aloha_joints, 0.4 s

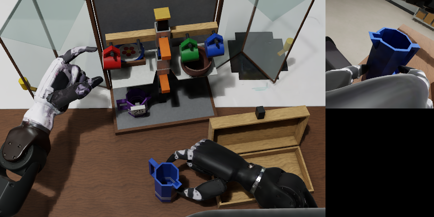R joints -19 -14 20 -11 -22 -6 39, 340 34 86, -38 85 -36, 81 49 31, 46, tips -26 86 165, -28 153 171, -36 102 114, -47 103 106, -63 105 95. L joints -30 39 -25 1 -56 3 7, 517 186 228, 17 -92 36, 97 22 11, 55, tips 15 97 155, 12 171 153, 27 113 100, 43 111 100, 65 111 101. Camera 97 54 858, 46 0 -89, 1 -100 0
[-0.515, 0.674, -0.443, 0.014, -0.976, 0.059, 0.127, 0.65, 0.015, 0.097, 0.155, 0.012, 0.171, 0.153, 0.027, 0.113, 0.100, 0.043, 0.111, 0.100, 0.065, 0.111, 0.101, -0.335, -0.247, 0.341, -0.198, -0.380, -0.108, 0.676, 0.52, -0.026, 0.086, 0.165, -0.028, 0.153, 0.171, -0.036, 0.102, 0.114, -0.047, 0.103, 0.106, -0.063, 0.105, 0.095]

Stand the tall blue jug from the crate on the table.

[-0.515, 0.674, -0.443, 0.014, -0.976, 0.059, 0.127, 0.68, 0.015, 0.098, 0.155, 0.012, 0.171, 0.153, 0.027, 0.113, 0.100, 0.043, 0.111, 0.100, 0.065, 0.111, 0.101, -0.325, -0.254, 0.358, -0.172, -0.381, -0.131, 0.650, 0.37, -0.026, 0.085, 0.165, -0.028, 0.153, 0.171, -0.036, 0.102, 0.114, -0.047, 0.103, 0.106, -0.063, 0.105, 0.095]
